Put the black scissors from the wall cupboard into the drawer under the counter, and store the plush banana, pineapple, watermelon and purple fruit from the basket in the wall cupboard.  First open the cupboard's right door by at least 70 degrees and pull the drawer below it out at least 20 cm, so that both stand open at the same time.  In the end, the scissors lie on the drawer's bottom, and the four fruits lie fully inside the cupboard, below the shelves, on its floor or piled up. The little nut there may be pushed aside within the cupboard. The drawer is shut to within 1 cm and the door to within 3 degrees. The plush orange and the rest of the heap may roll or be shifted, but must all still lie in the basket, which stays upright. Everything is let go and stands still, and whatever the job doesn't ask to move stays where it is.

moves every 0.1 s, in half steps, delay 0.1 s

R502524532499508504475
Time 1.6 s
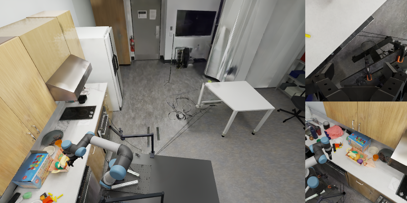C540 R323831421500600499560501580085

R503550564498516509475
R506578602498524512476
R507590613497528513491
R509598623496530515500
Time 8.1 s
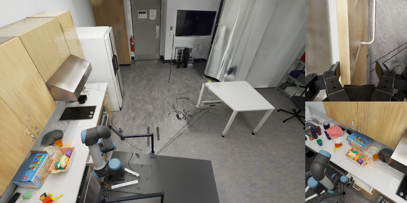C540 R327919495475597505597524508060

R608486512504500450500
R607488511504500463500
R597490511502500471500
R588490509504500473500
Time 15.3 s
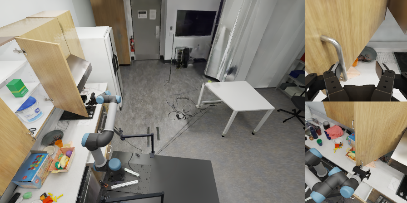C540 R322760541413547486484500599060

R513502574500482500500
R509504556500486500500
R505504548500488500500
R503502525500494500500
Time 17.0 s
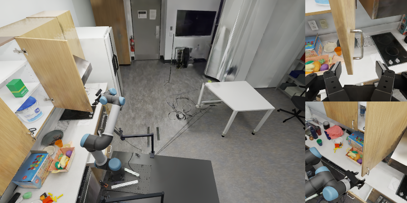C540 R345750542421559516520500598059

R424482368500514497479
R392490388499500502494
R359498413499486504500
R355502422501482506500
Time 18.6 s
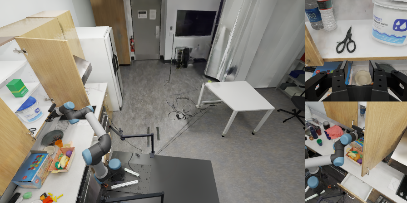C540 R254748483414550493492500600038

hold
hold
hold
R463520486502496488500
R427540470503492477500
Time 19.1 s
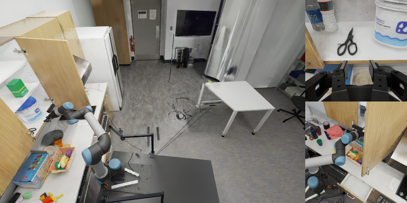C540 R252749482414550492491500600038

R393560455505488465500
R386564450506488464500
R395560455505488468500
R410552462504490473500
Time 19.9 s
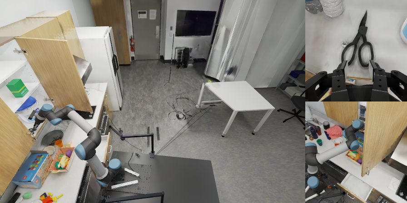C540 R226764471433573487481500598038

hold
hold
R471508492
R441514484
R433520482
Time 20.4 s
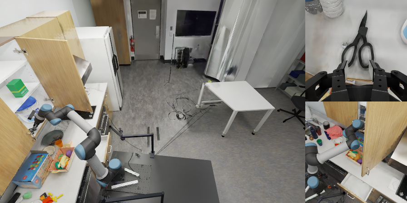C540 R223764470433573487481500598038

R444522486
R468526492
R481528495
R493530499
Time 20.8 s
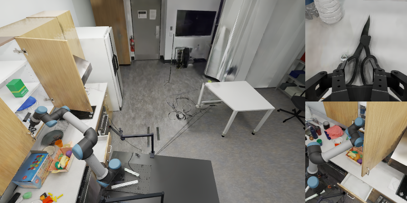C540 R214769467433573487481500598038

R496528499
R500516500500500500484
R501504498500500500484
R504498498500500500482
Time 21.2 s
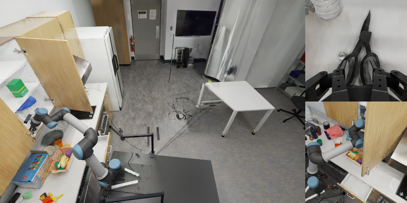C540 R213773468433573487481500598030

R505500497
R506502499500500500478
R506502499500500500479
R504500501500500500479
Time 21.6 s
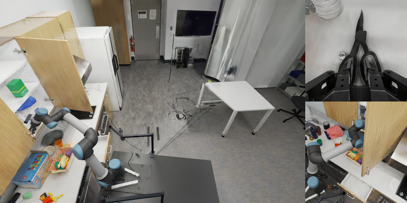C540 R214773468433573487481500598021

R503500500
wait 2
R515478504
R527454508
R555448534500496500490
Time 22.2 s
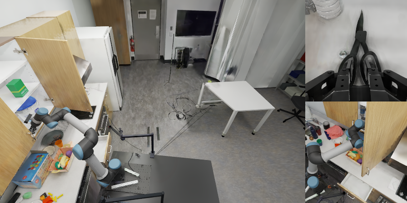C540 R215771468433574487481500598021

R573456553502492501490
R601470566502492501490
R612478564
R637490546500506497490
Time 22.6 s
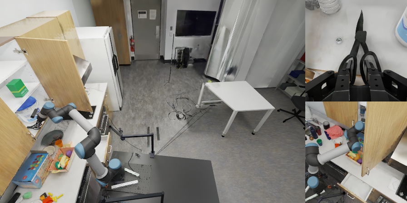C540 R229764477434574485477500597021

R651496529500514497490
R663502510501522496490
R663504507502524497490
R657524508501530496490
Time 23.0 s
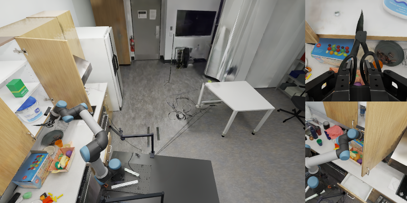C540 R257765483435575491486500599021

R652542511499534494490
R627584517498542493490
R606608521498546493490
R574636523498550493490
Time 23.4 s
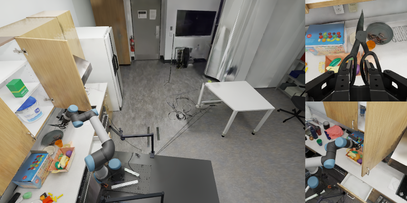C540 R283775485437578505509501600021

R557644525495552493490
R544650525495552493490
R545650523495552493490
R547650522496550492490
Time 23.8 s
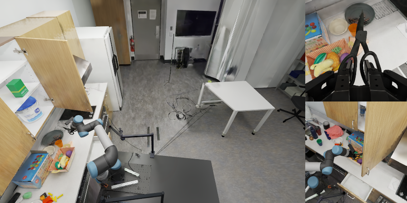C540 R294802489446581522541503591021

R547652522495552493490
R545652523495550493490
R544654522495552493490
R544654522493550492490
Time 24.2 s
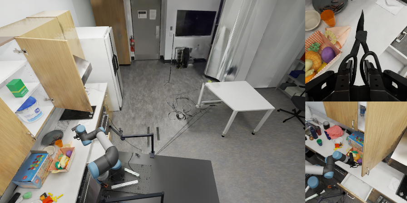C540 R303831494459584535569503573021

R544654522495552493490
R542654524495548493490
R542654524495546493490
R540654530495538493490
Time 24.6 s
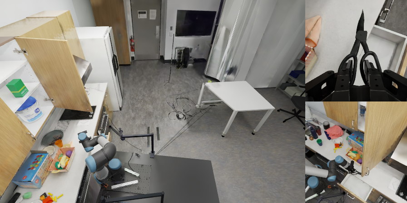C540 R311859498476587543588501547021

R538654533497532495490
R534656540497524498490
R532654543497520498490
R529654547496516499490
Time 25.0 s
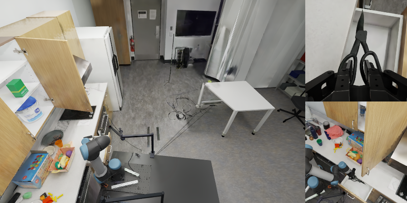C540 R317887504486589544596500529021

R529654547496514499490
R528644542497512500490
R526636538498510499490
R516606525498506499490
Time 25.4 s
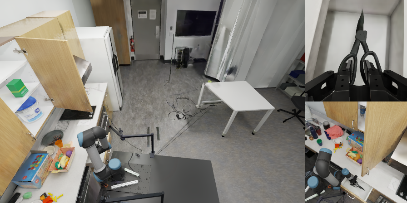C540 R322915512491590543598500521022

R509584515
R501564506
R499564504
R499562504
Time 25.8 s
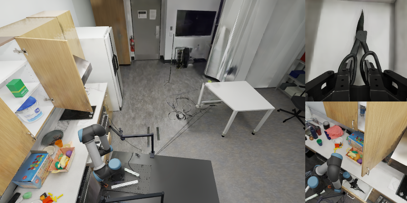C540 R324930515492590543598499519022

R500560503
R499538502500502500514
R499516502500502500512
R499502502500500500512
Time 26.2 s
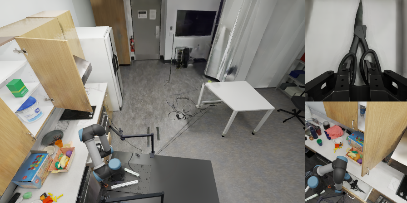C540 R324939515492590543598499519024

R499500502500500500507
hold
hold
hold
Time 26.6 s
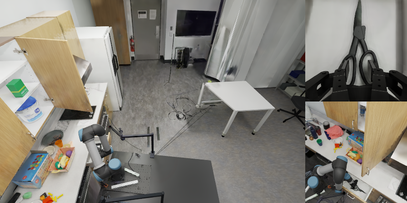C540 R324939515493590543598499518034

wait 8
R502464494
R506428487
R516388474487486497466
R523374465473474492466
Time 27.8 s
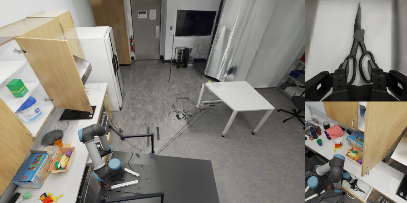C540 R325931514492590542598499519033

R542368454463458486467
R556372450460448483482
R586416451465436480500
R603454454475428480500
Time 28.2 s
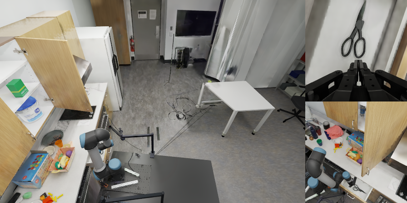C540 R333909505493598518589498546002

R618490458483422479500
R621496458485420480500
R607522465485430483498
R592546468488442486498
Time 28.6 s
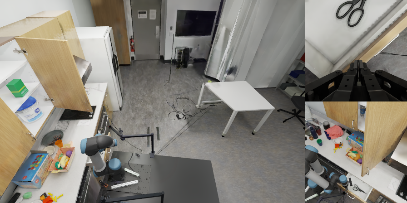C540 R354905498501600504556496583002

R551570482493470492498
R522578489497488498498
R488556496498498503498
R478526493498496509498
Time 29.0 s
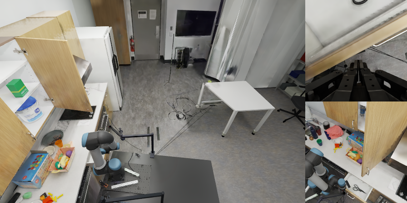C540 R362917495505600501539497592002

R463506491497494513498
R458506492498494516498
R438508491498490522498
R425510491499488527498
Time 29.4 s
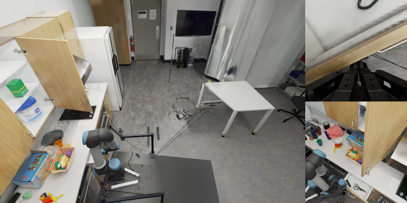C540 R355919495496600500535501593002

R406512489498484534498
R399514489498482537498
R390514487500482538498
R389514488500482538498
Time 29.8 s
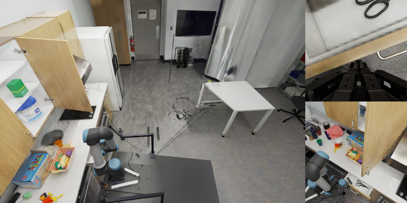C540 R338921493475597499525508596002

R395512488501484537498
R401512490503484535498
R416510489505488529498
R428510491503490525498
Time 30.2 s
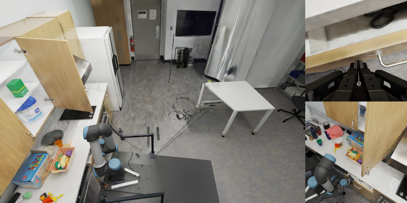C540 R320923491454589497513511599002

R445508492502492520498
R454508494500494516498
R468506495501496511498
R477504497499498507498
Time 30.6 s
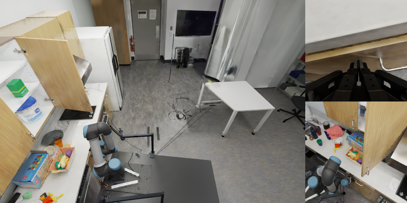C540 R309924490443582496507510599002

R488502498
R494502498
hold
hold
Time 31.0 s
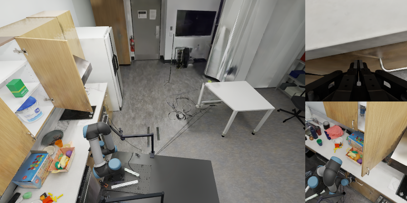C540 R307924490442581495506510599002

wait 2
R530470501
R560438505
R561386497507518491498
R538360484511536480498
R500344464508554473540
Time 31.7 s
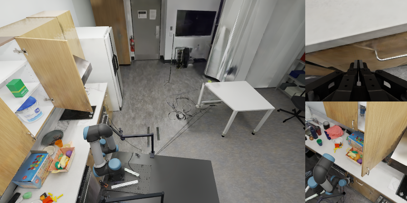C540 R315911490444583500512508599002

R481348454504558473540
R452360439494558475540
R438368433486558479540
R423374426481558482540
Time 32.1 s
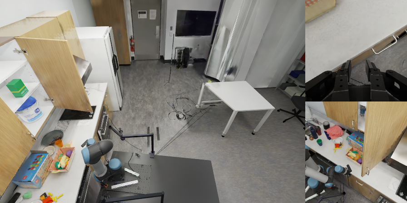C540 R311884481463591517548503588033

R425378424480558484537
R414388419480558484525
R407400415480558484513
R392430408481558482500
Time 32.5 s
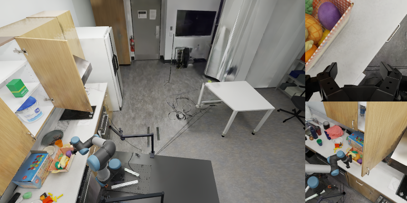C540 R295863466479597515577507564075

R383452406479558481500
R374484405480554484500
R370500406481552485500
R392510421484542488500
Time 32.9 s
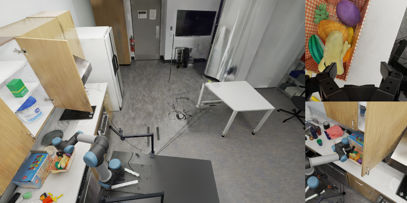C540 R273855449494600506595504532076

R415508437487534490500
R458504469494518495500
R482502488497508498500
hold
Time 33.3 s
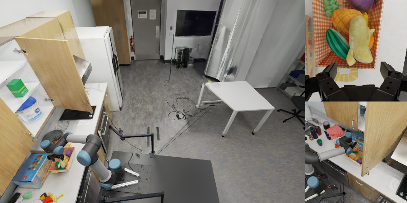C540 R259856439500600500599500513076

hold
hold
hold
R500530516501498498500
R502560530501496498500
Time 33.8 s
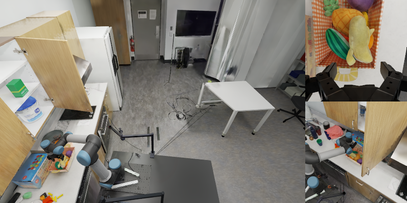C540 R259857439500600500599500513076

R502578532
R502576527500496500500
R500568516
R503562510
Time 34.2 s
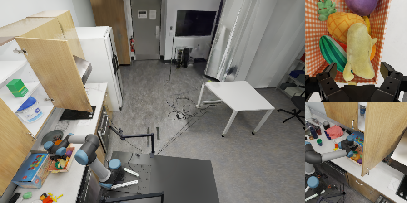C540 R259869444501600500599499515076

R503554502
R504552501
R503534500500500500460
R503516500500500500460
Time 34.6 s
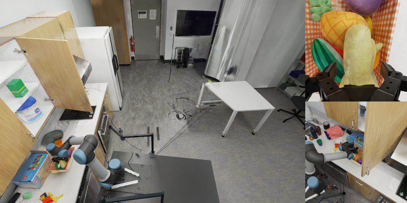C540 R259878445500600500599500516075

R502502501500500500460
R503500500500500500460
R503500500500500500460
R503498500500500500463
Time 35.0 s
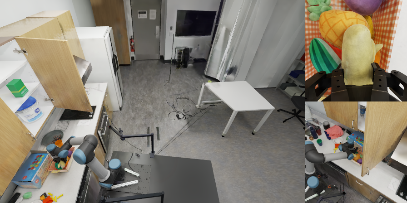C540 R259879445500600500599500516037

R508466506500500500464
R514432511500500500464
R516416515500500500464
R514424514
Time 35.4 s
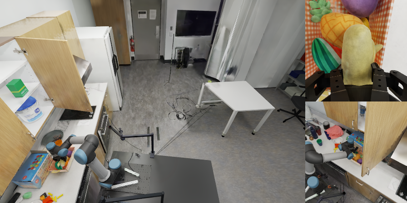C540 R261872446501600500599499516036

R508454509
R503478502
R500494500
R500496500
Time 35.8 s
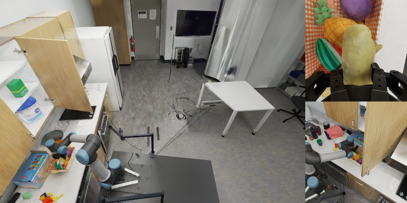C540 R262865447501600500599499516035

R500496500
R500496500
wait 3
R506458515497500513490
R510416529494498523490
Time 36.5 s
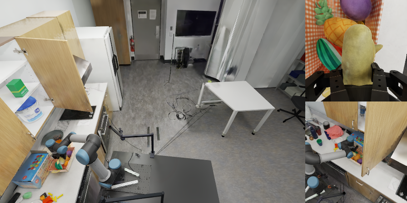C540 R262864447500600500599500516035

R518370545491496537490
R520356549492496539490
R517346552492496542490
R513344551492496542490
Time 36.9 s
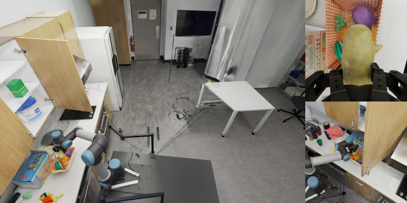C540 R265841455478597495596523517035

R507344549492494539490
R501342547493496538490
R492340545493496535490
R486340543494496533490
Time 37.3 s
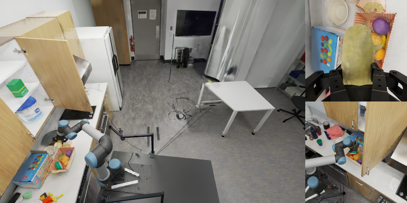C540 R266812464454588489587547518035

R481338543492496532490
R478338541493496531490
R473340540493496531490
R472342539493496531490
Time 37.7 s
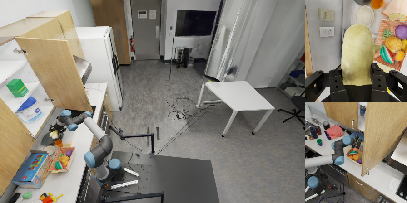C540 R263782471438577484574564518034

R442358531492490529490
R413372523492484527490
R370428499492476519490
R351470481494472513490
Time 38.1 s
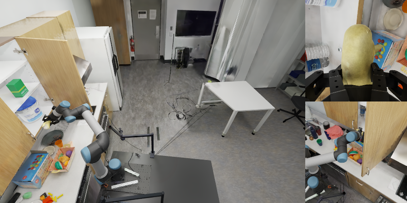C540 R251756476426563476560578519034

R335514466495468509490
R339522464497468507490
R363528450496466505490
R386526437498466503490
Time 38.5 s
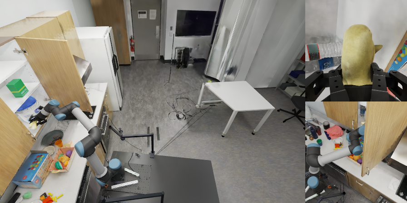C540 R223756470428557460550582528034

R424524422499464502490
R445526415500464500490
R466528409498464499490
R470532407498464499490
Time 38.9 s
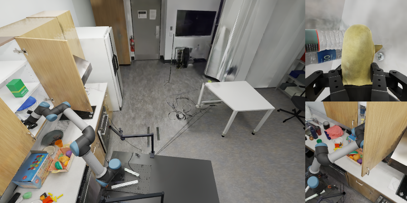C540 R209760456439556445542583538034

R482536414498466499490
R487540423500468500490
R494528457500482500534
R494514482500492500534
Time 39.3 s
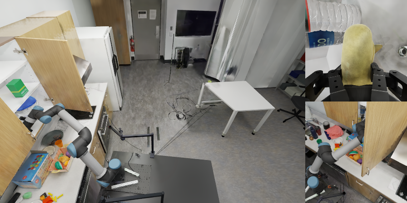C540 R206765441451556433533583546034

R497506500498500499534
R497504500498500499527
R497506500498500499515
hold
